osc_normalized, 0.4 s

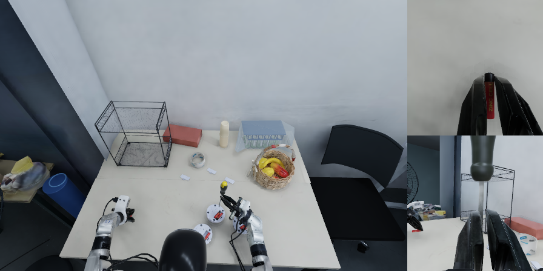R 338 -108 187, 49 77 40, 84 -54 2, 4. L 336 319 48, 64 -16 -75, -21 -98 3, 9. Camera -83 -61 1000, 69 4 -72, 3 -100 -3

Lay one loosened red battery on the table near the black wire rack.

[0.000, 0.000, 0.000, 0.000, 0.000, 0.000, 1.00, -0.003, 0.020, -0.123, 0.009, 0.019, 0.011, 0.86]
